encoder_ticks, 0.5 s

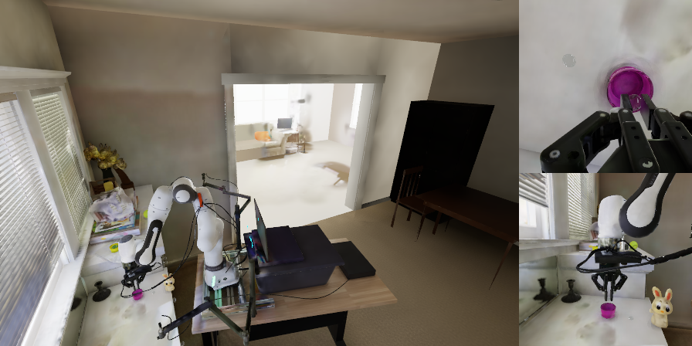R joints -18 8 24 -147 -9 156 70, 454 54 -137, 2 0 -100, 83 55 2, 17. Camera -70 1235 1011, -16 -91 -37, -98 18 0
1840,2141,2316,378,1948,3823,2847,17

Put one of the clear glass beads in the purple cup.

1851,2186,2297,379,1893,3861,2895,0
